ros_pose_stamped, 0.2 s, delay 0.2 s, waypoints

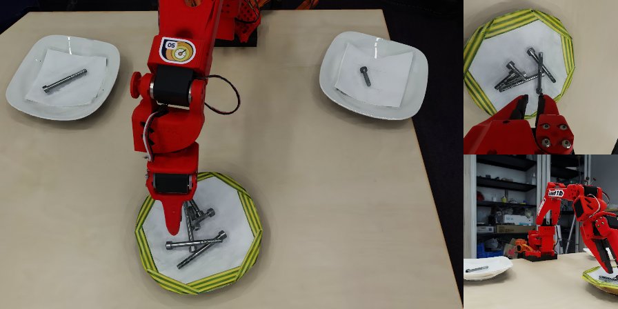R 328 -54 50, 44 -8 -90, 90 2 44, 12. Camera 460 10 457, -47 0 -88, 0 100 0
pose: {position: {x: 0.3283, y: -0.0545, z: 0.0504}, orientation: {x: 0.689, y: 0.688, z: 0.131, w: 0.186}}
gripper: {position: 0.0121}

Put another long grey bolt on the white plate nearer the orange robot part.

pose: {position: {x: 0.3326, y: -0.0530, z: 0.0470}, orientation: {x: 0.694, y: 0.682, z: 0.135, w: 0.187}}
gripper: {position: 0.0107}
